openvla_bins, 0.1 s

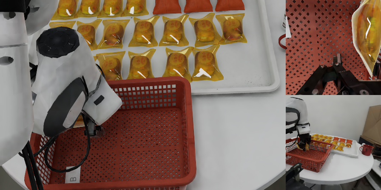R -96 61 1042, 12 43 89, 1 -90 44, 50. Camera 855, -12 -64 -76

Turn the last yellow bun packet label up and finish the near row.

128 129 127 127 129 129 144
